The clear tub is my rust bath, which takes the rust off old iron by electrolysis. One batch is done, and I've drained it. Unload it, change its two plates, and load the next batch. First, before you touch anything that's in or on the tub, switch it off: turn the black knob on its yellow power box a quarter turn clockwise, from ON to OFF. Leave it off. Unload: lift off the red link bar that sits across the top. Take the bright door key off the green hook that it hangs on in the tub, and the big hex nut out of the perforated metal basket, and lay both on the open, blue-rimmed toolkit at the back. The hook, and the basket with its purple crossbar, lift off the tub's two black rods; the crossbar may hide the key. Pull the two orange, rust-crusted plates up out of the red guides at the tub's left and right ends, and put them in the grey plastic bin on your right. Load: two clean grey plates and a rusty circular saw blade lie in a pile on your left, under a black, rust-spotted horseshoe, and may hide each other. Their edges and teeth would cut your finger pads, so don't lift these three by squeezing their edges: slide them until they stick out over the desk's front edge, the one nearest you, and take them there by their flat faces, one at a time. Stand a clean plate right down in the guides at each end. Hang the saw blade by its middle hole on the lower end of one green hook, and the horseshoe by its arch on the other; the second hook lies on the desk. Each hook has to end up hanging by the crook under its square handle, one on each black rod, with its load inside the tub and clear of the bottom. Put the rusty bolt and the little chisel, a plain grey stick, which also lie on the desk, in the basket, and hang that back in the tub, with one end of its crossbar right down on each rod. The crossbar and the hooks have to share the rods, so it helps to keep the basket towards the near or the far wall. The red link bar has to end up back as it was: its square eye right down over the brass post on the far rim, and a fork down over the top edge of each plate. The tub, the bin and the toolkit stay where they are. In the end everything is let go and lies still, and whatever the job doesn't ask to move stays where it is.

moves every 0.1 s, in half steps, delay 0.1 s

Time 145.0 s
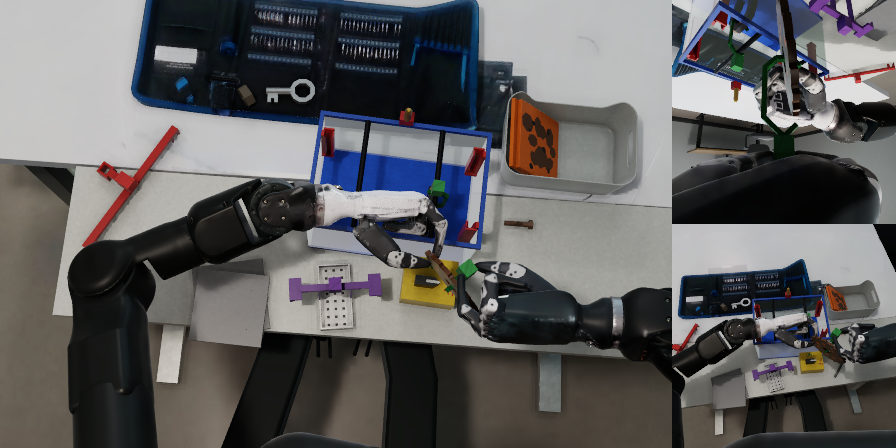C576 R538739293453557567418498443015e620709232 L531765304564519425577490563004e429764294

L502500500
L502498500502502498530
L502498498502502498530
L500500500500500500516
L500500500500500500505
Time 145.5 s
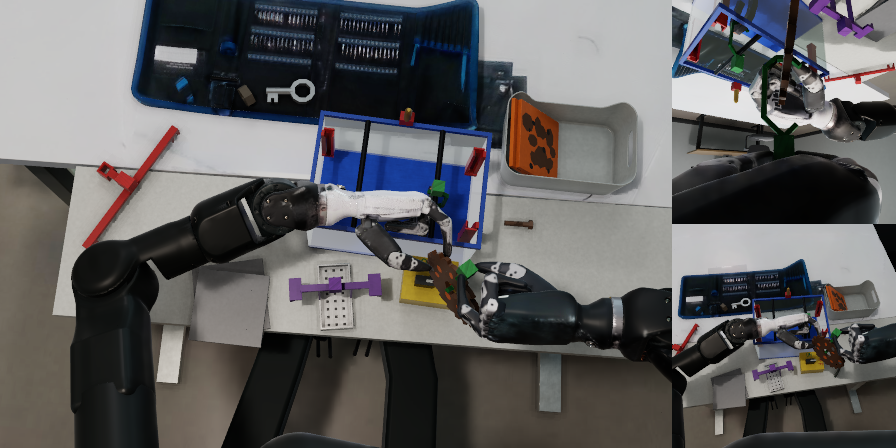C576 R538740293453557567418498443015e620709232 L532765303563519425577489562022e429764294

hold
hold
hold
hold
hold
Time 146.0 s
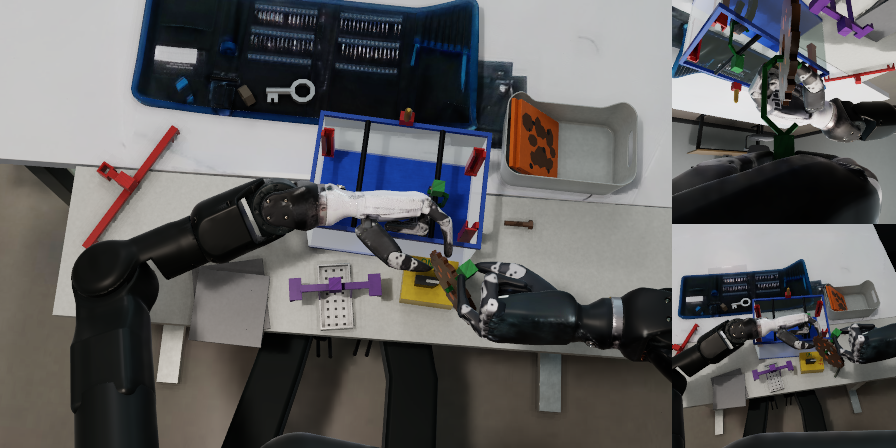C576 R538740293453557567418498443015e620709232 L532765303563519425577489562023e429764294

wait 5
L485496517
L471490537
L463488538494492499500
L457488531486486501500
L453496497478482501500
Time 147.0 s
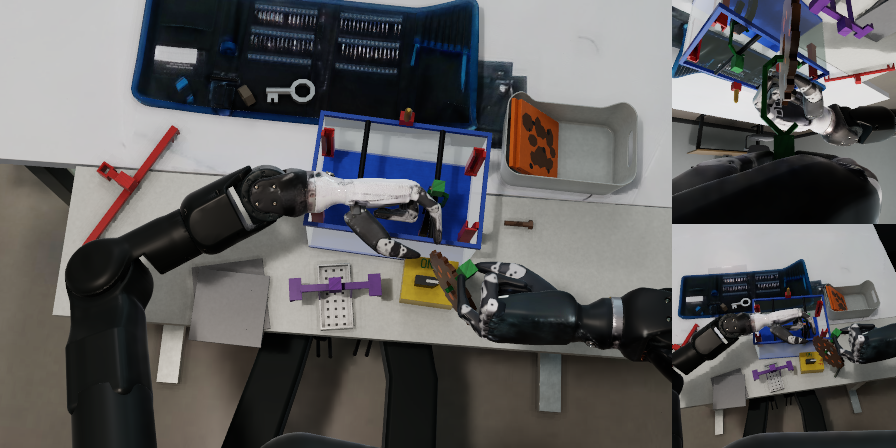C576 R538740293453557567418498443015e620709232 L527763308564517425577490563023e426763294

L450504474471476500500
L442512455469478500500
Re496488501 L437516452470480502500
Re496486501 L450514463478484502500
R491500516506506499490 L450516463480486502500e432488467
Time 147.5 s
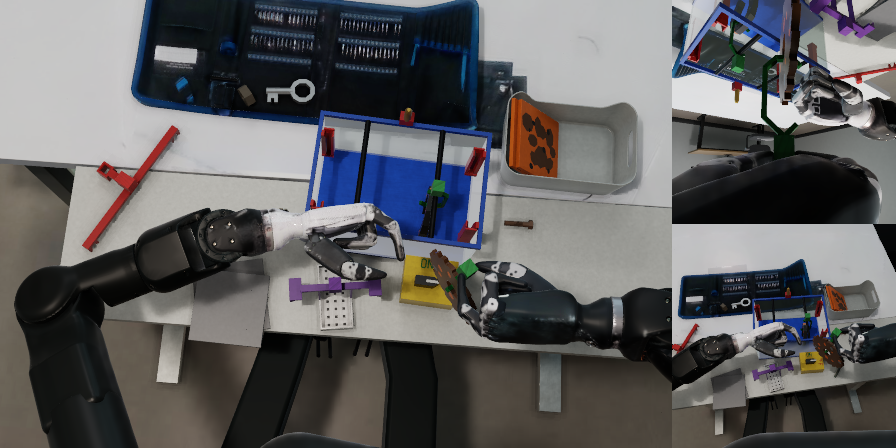C576 R539740293453558567417498444015e619708232 L515763300576500435565507576023e410767286

R484502534512514500490 L444516458478484501500e427478464
R484508532510516500490 L447516460480486504500
R481520535506516501490 L445522462478484504500
R478530543506518501490 L443524459474482501500
R477530537504514501490 L447526462476484503500e442482455
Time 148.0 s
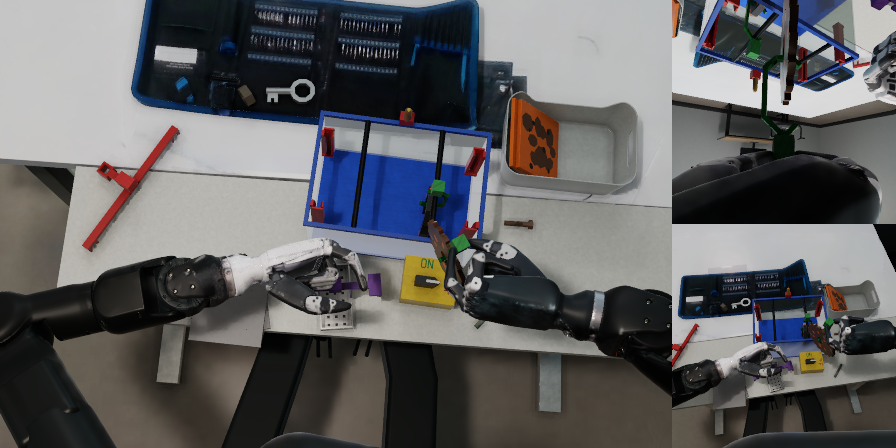C576 R536741302464551578410503456015e617709236 L504765290583489446555521581023e396765277

R472530541501514504490 L448530464476484503500e444476454
R470528551501518504490 L443530463474482503500
R471524539500512502490 L453528471478484502500
R468516541500516502490 L453536471474484503500
R467510558498526502490 L449542472470480504500
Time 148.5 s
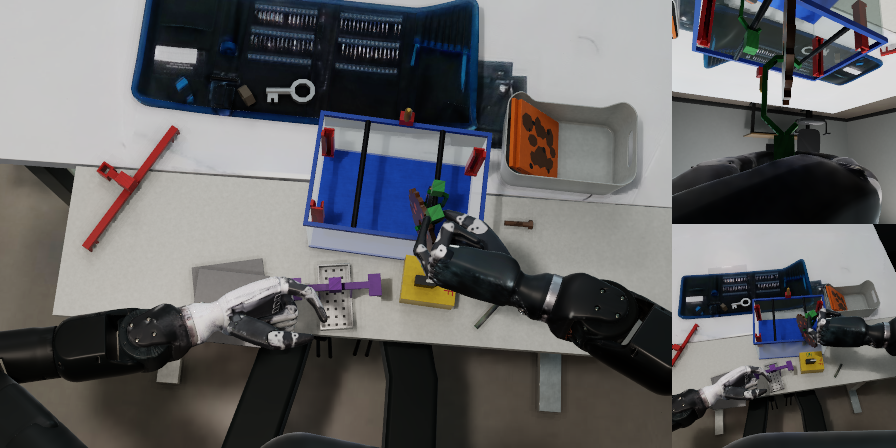C576 R530746313475549583405502470015e612714247 L492771282590481460544537582023e383763265

R468506541498516502490 L461536477476486503500
R461494537496518503490e465516546 L459542478472484504500
R461482551495532503490e452510555 L452546477468480503500
R454480544493532504490 L450558476464478503500
R452480534492528502490 L452564477462476506500
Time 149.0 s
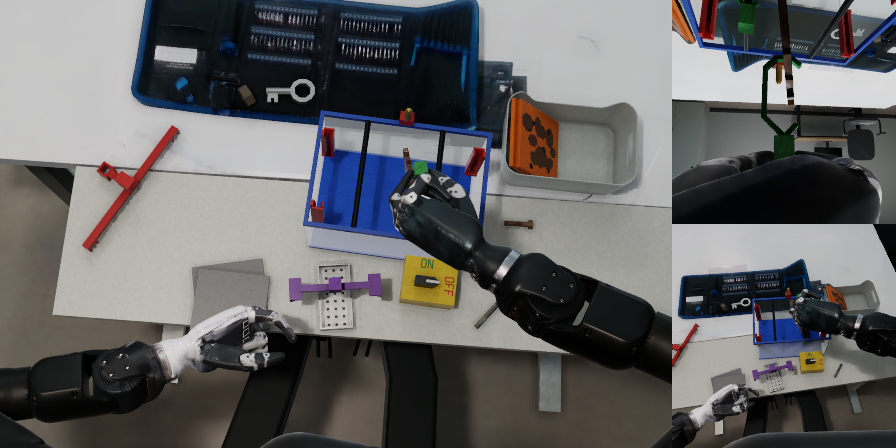C576 R525746326497552585400499497015e604716258 L482779276594474478533555577024e376763253

R455478532494528501490 L456564483460476506500
R459482529494528501490 L458562486462478504500
R468490515496514501490 L463562491464478503500
R478494502e484514513 L466564493462478504500
R494496501e501520504 L470562494464478505500
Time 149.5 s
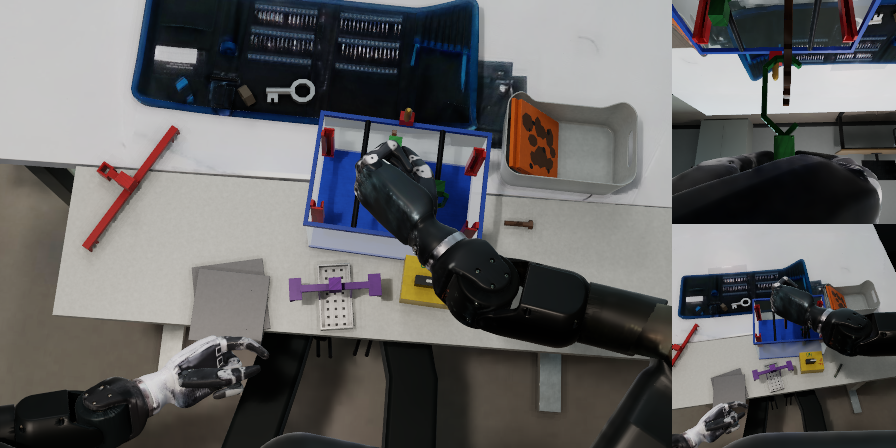C576 R517743331514557581402499518015e591714269 L473793273596472505519577561024e372763242

R502504502 L473560497464478505500e498518462
R505508503 L476558501464478503500e500520461
R503504504 L478556501466478503500
R503502504 L482552500466478503500
L484548503466478503500
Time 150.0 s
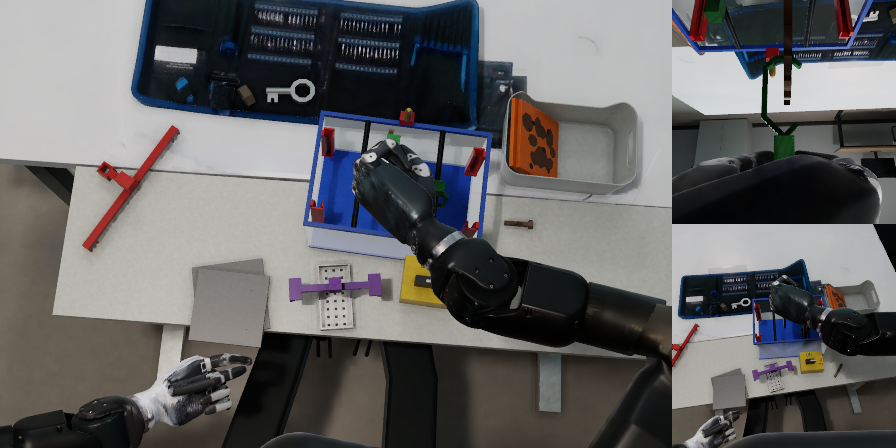C576 R517742332514557581402498518015e591716269 L466807273593480530507592537024e372766236

L487542505466478503500
L489538506468480504500
L495522503480488502500e505518483
L497518505482488502500e507520482
Re502512500 L495524503476484503500
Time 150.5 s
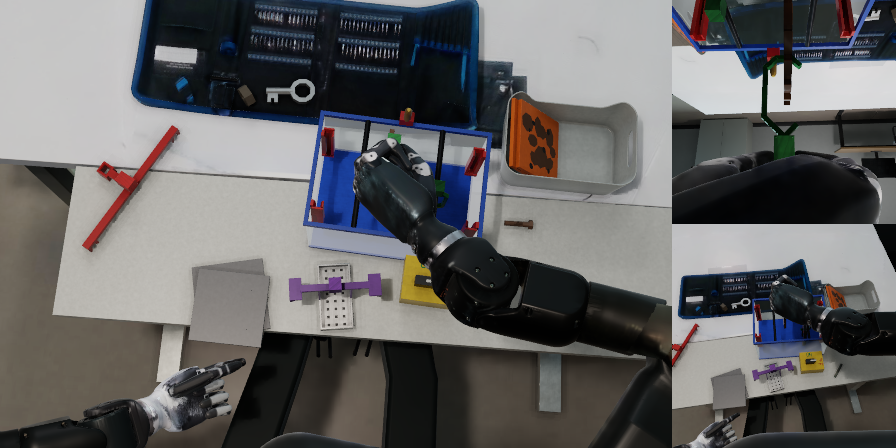C576 R517742332514557581402499518015e591716269 L463815274587492548501599514024e373769234

Re502512500 L496520501480488502500
L499512504488492500500
L497514507490494502500
L497514507490494502500e506514491
L498514509492494502500e508516488
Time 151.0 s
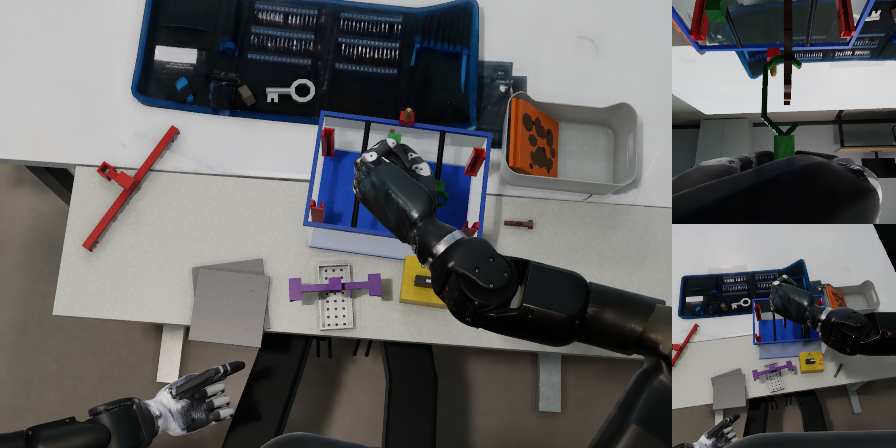C576 R517743332514557581402499518015e591717269 L463820275583500556500600501024e374772233

L499516504492496500500
L498514498494498501500
L498506498
L500504498
L498504498
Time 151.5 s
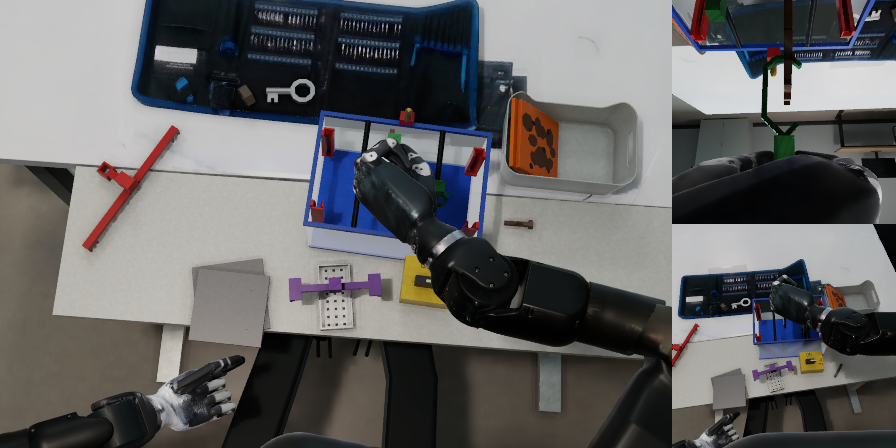C576 R517743332514557581402499518015e591718269 L462821276582502558500600498024e375774232

L497504496
L498504498
L498504498
L498504498
L498504498
L498504498
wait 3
R500524500 L499500515
R500546500 L500500529
R500570498 L501498535
R499578496 L501496535
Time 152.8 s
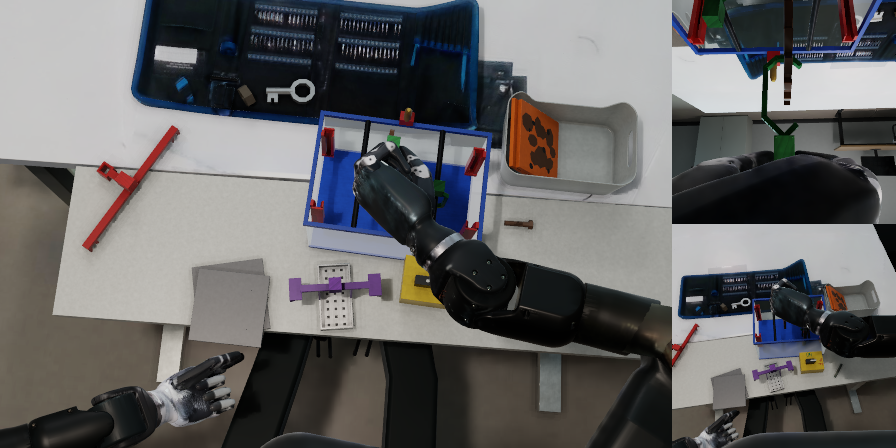C576 R517747332514555582402499518015e591722269 L462822278581503558499600496024e376774233

R499582496 L502496530
R500582498e500578498 L502494530
R500580498e501582494 L502494520502500500473
R499586494495500503490 L502494510502500500473
R497574495 L502498502500500498494
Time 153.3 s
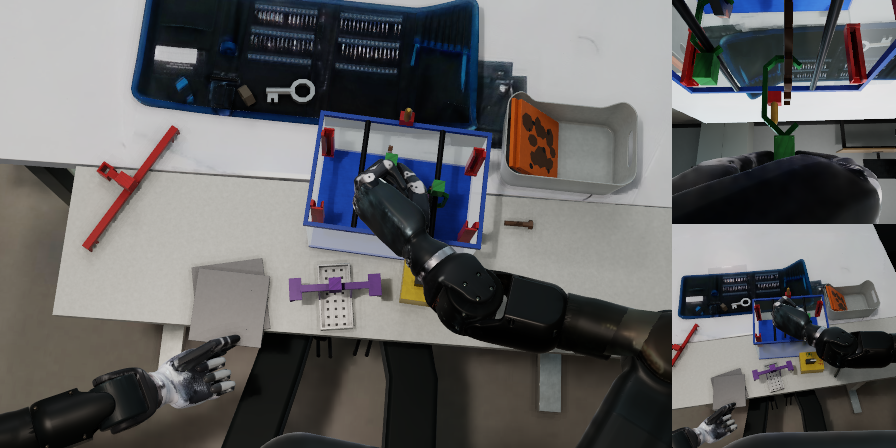C576 R517764333515555582402499519015e591736269 L462822284581503558499600497006e376774237

R497560495
R497544496
R497538496e498546488
R489530498e493544493
R484526499
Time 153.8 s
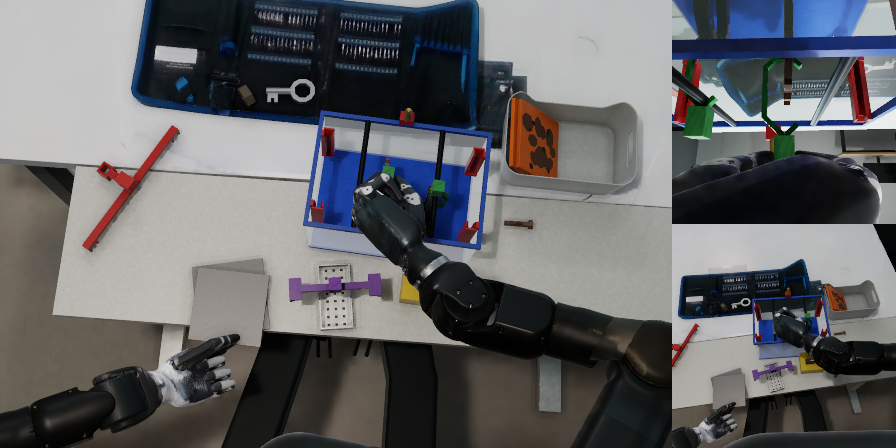C576 R517776332515556582402499519015e590746268 L462822285581503558499600497004e376774237

R473514499
R468504503
R468500503
R470496502
R476494503
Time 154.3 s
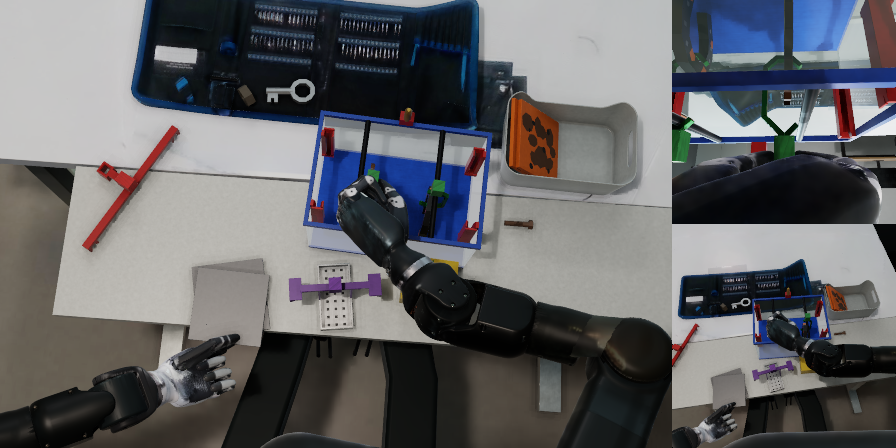C576 R512780333515558580402499519015e586751269 L462822285581502558499600497004e376774237

R482500502e488514502
R485506499e489520498
R491510498
R495516497
R500514500
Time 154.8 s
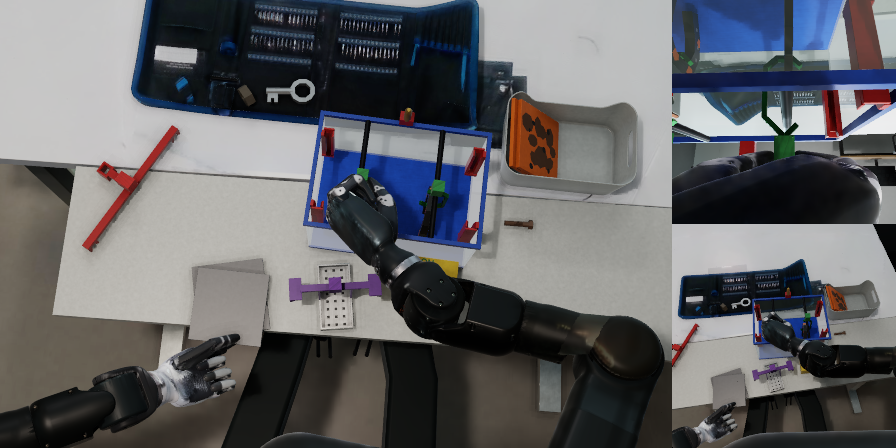C576 R509780333514557581402499518015e583753270 L462822285581502558499600497004e377774237

R500514500
R500510498
R502506498
R502506498498500500523
R502506498498500500523
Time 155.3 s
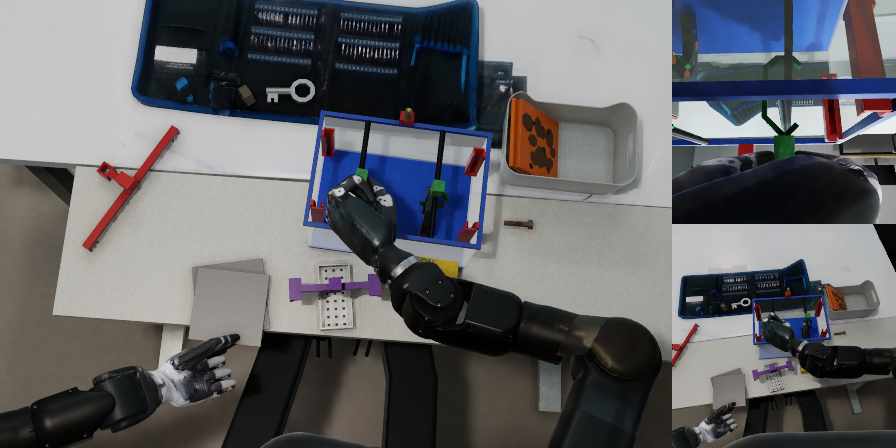C576 R508781333514556581402499518015e583754270 L462822285581502558499600497004e377774237

R502504498498500500514
R500504498500500500505
hold
hold
hold
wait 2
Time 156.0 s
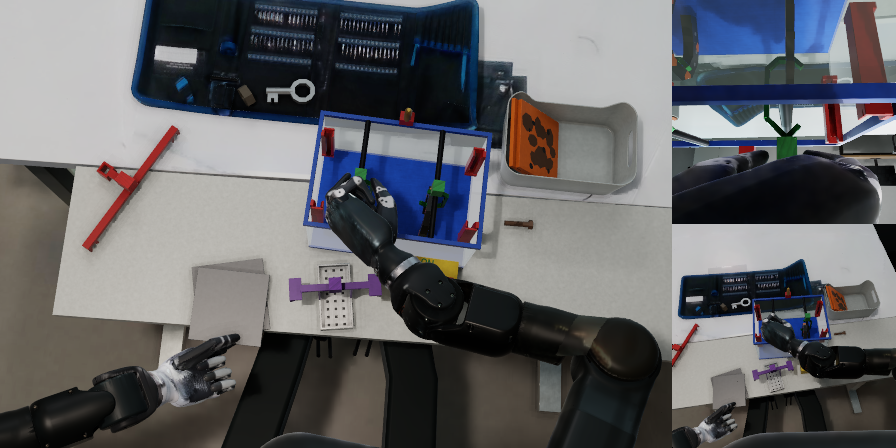C576 R508781333514556581402499518028e583754270 L462822285581502558499600497004e376774237

hold
hold
R500476500 L500480498
R500454500 L499458494
R509430496500508502500 L501440494511502502500
R519418492501518506500 L498432500523502501500
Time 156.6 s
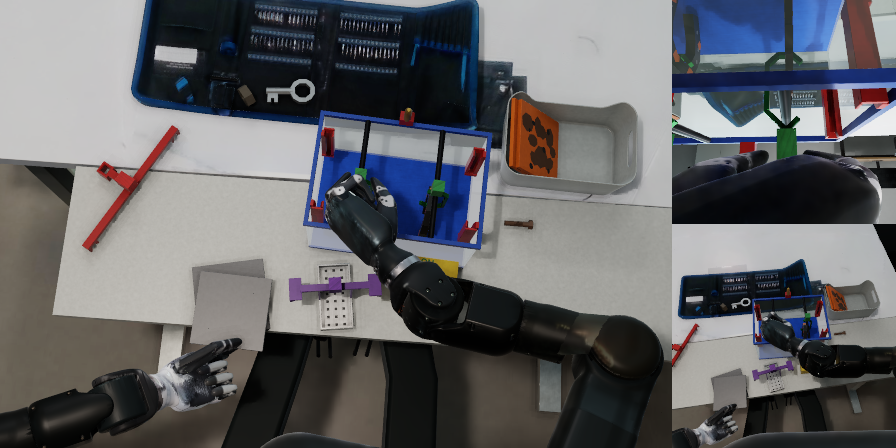C576 R509778333516558580402498520028e583753270 L463818283582503558500600496004e376773237

R531436481502526510500 L500444498533502501500
R539458472501532514500 L499458496537502503500
R548480466499530516500 L500472492535502499500e503520453
R553494461499528516500e513550475 L503474493535502499500e504524450
R543502471498520511500e511552473 L501488494520500498500
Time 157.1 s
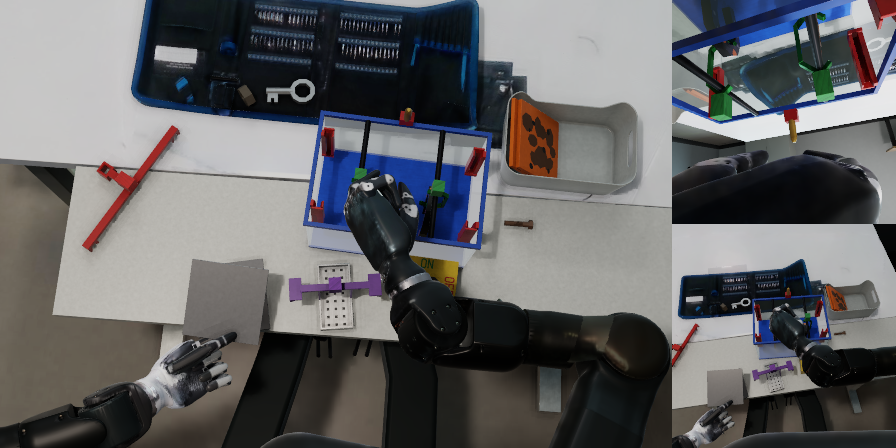C576 R518766327529560575411488545028e584751270 L463806284583487554498596527004e374772232

R545516472494516511500 L503488493518502498500
R559516469497520513500 L504480497527504501500
R563514471497522513500 L504480497525502501500
R564520475495520513500e523560452 L504484499525502501500e508518470
R569520476497520515500e523568442 L504482499526504499500e510518469
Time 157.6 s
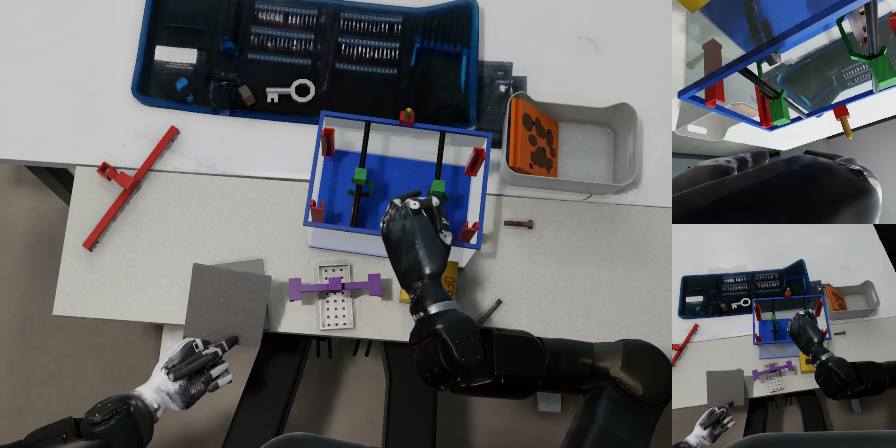C576 R531767321535565568422480559028e588761263 L464802283585477547498588547004e375775227

R574534473493522516500 L504482499524504499500
R575538478491520514496 L504484499525504501500
R575536487493520516500 L504480499527504501500
R577536488493520516500e524544436 L504482499527504501500
R549524492494512509500e507540454 L502486502516502501500
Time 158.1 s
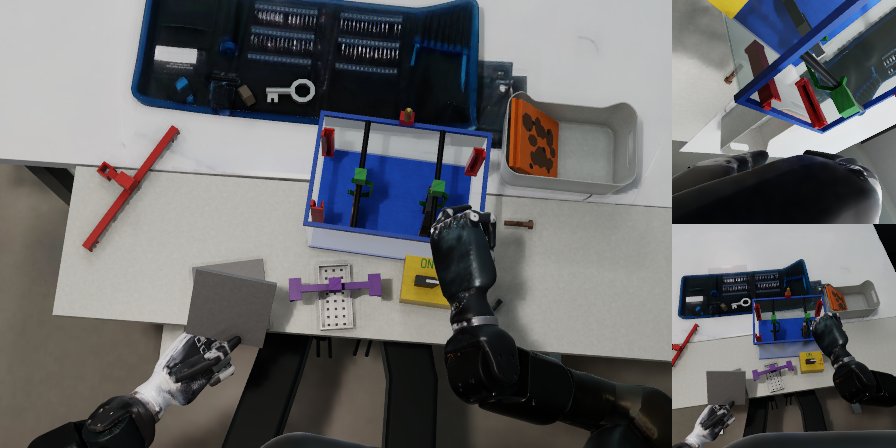C576 R547773317536572560437471572028e594773251 L465798283588469537500576565004e377778222

R546534495492512512500 L502486502515502501500
R555538501491512516500 L504480501523504501500e509514484
R570542504489518517500 L507478503527506503500e512518481
R551526502493514507500e503524465 L502488502516502501500
R544528507494510509500e496526468 L502488502516502501500
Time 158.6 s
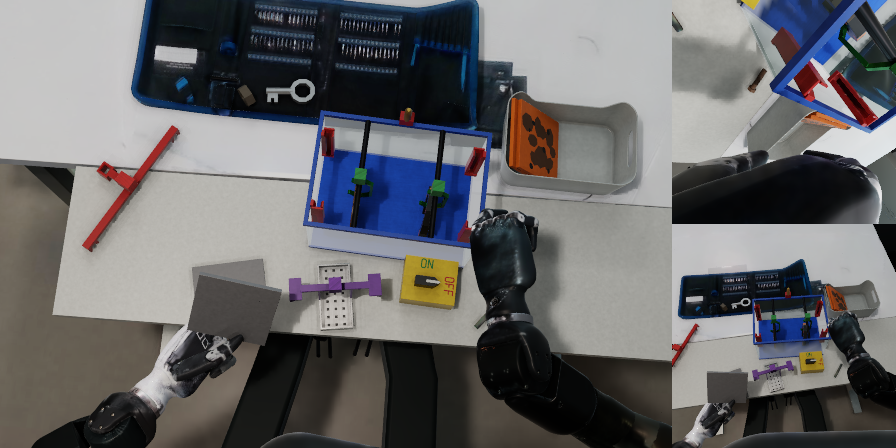C576 R559780317533579552449469580028e597779241 L466795284589465528501564577004e378780220

R548542513490512518500 L506482501525506503500
R558548513488516519500 L507478503527506503500
R557546517488516519500 L509478502529506502500
R555550521486516519500 L511476504531508504500
R547540519487514517500e491512494 L507478505525508503500
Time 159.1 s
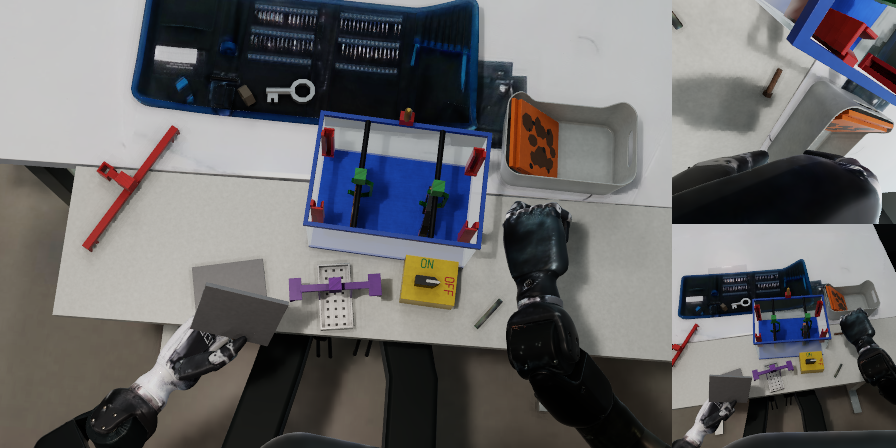C576 R570789321524588541462470587028e597782236 L468792283592464515504547588004e380782220

R539540521486514519500e482514504 L509476506529508502500e514518497
R525548523484512522500 L511474506534510505500e518522496
R516538519487508515500 L507480507523504503500
R507530515489508515500 L507482505521504504500
R499524516489508515500 L509482502523508503500
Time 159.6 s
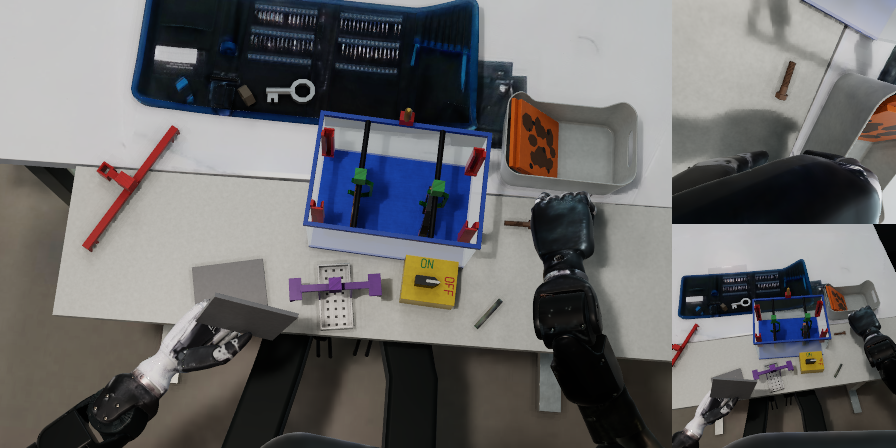C576 R579800325514595527477477595028e595784236 L470788284594466501509527596004e382785220

R497522515489506515500 L509480504521508504500
R497516513490504512500 L507482505519506502500e513514502
R496512511493506507500 L507482505519506502500e516516499
R493508507495504507500 L505486505517502503500
R489508508495502507500 L507488503515504503500
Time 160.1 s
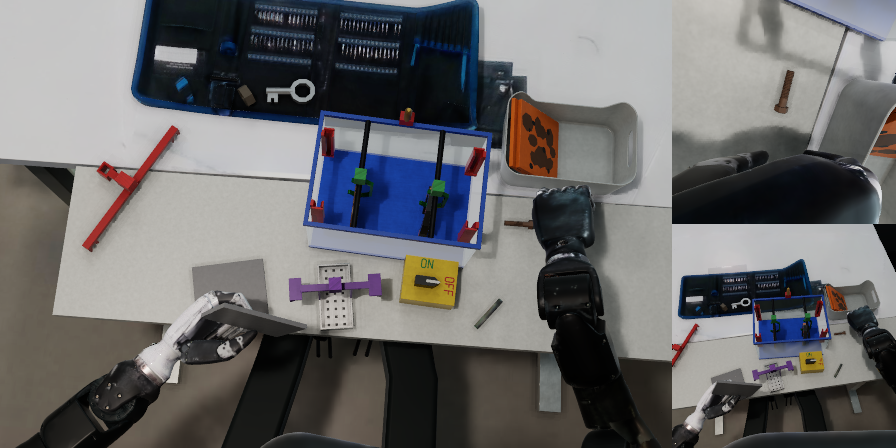C576 R578806327505598518484483597028e591785240 L472785285595470490514512598004e384787222

R493508507493504507500e482506512 L507486503515506503500
R491508506493504507500e482506512 L507484505515506503500
R489506506497502505500 L505486503515504501500e513512502
R493500506 L502488502510502500500e511512496
R499496504 L500492502
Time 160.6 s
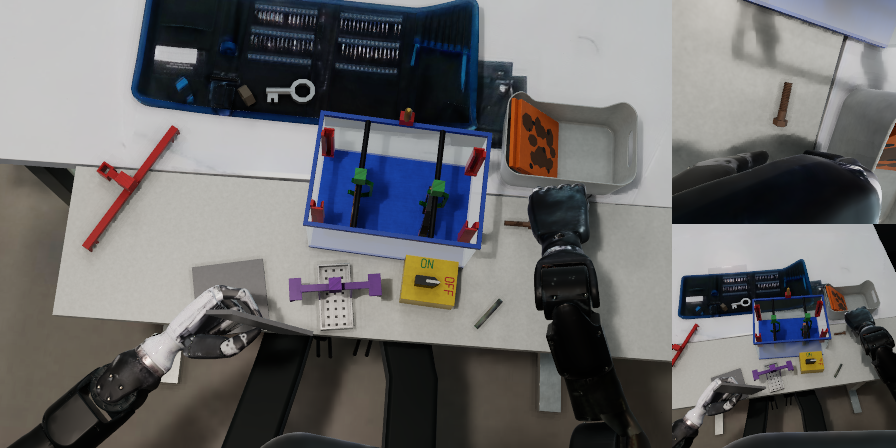C576 R577809328501599513488487598028e588786242 L474783285595474484518503598004e385789224

R500496502 L502496498
R500496502 L502496498
R500496502 L500496498
R500496502 L500496498
R500496502 L500496498
R500496502 L500496498
R500496502 L500496498
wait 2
L509490502515506505500
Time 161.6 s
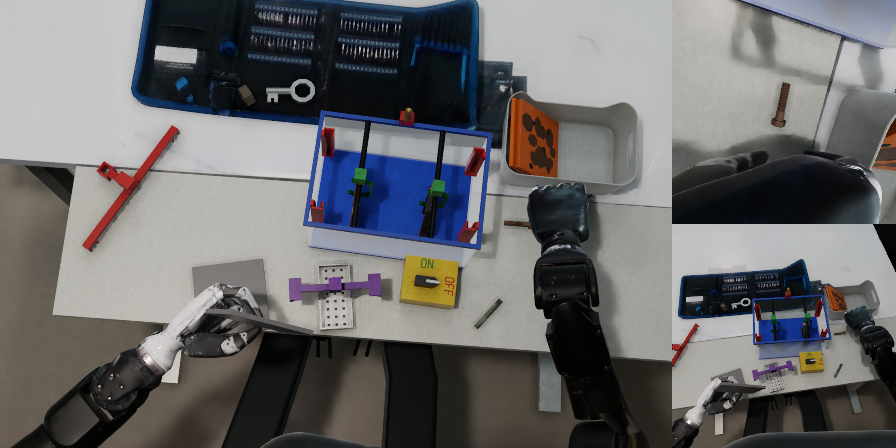C576 R576808328501599513489487598028e588786242 L474782286595474484517501598004e386790225

L518482507529510510500
L521474514535512511500
L523472514537514511500
L524472516537514513500e521508551
L524470518537514513500e523508552
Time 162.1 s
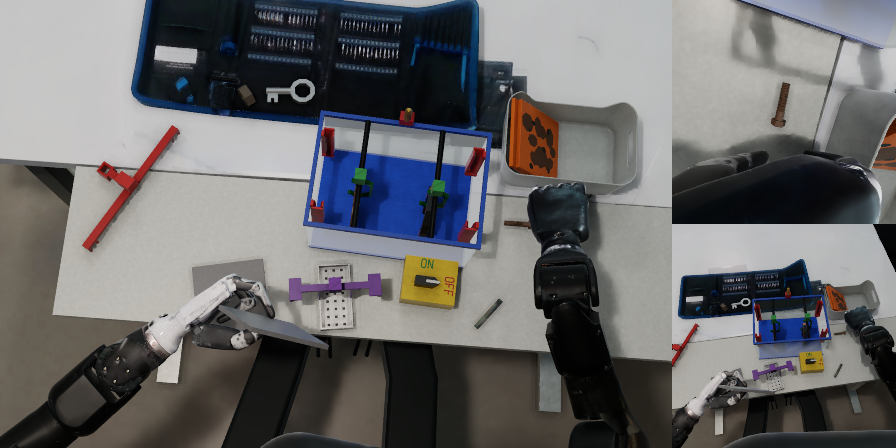C576 R576808328501599513489487598028e588786242 L479779286595489469528480594004e388790233

L525468523537512511500
L529470523535514513500
L531470520535514513500
L533468520538514515500e526492568
L535470521536516515500e531492569
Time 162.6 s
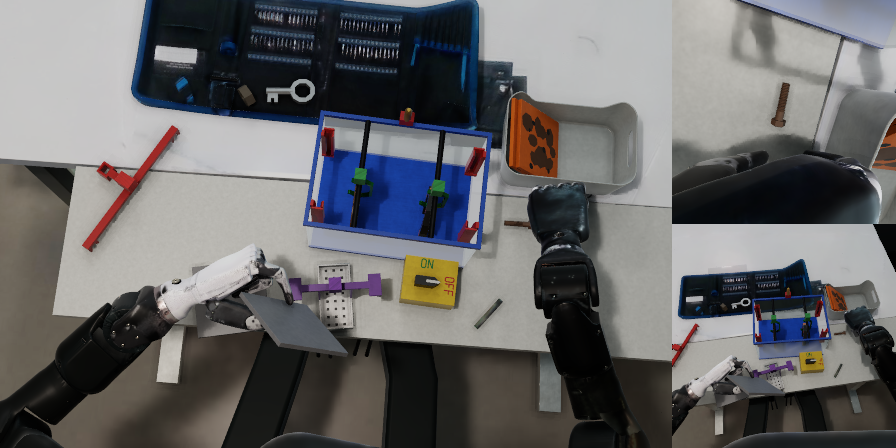C576 R576808328501599513489487598028e588786242 L485774290590514458544458579004e392789247

L536466525535514513500
L537466529536512515500
L538466527536514515500
L541466528536514515500
L543466528536514515500
